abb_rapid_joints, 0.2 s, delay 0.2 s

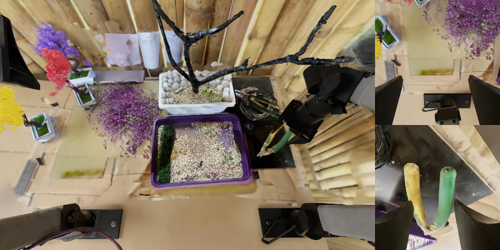R joints -4 92 60 -56 1 40, 252 -306 53, 3 -3 -100, -69 -72 0, 53. L joints 11 85 111 -88 5 10, 274 352 304, 47 0 -88, -1 -100 -1, 87. Camera 66 6 547, 42 0 -91, -1 -100 -1
T_ROB_R: MoveAbsJ [-3.6,92.3,60.0,-55.8,1.2,40.4], vmax, fine, tool0;
T_ROB_R: g_MoveTo 52.9;
T_ROB_L: MoveAbsJ [10.6,85.3,110.8,-87.6,4.7,9.6], vmax, fine, tool0;
T_ROB_L: g_MoveTo 87.0;

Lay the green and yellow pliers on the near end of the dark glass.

T_ROB_R: MoveAbsJ [-3.3,93.5,56.4,-52.1,1.3,40.9], vmax, fine, tool0;
T_ROB_R: g_MoveTo 12.0;
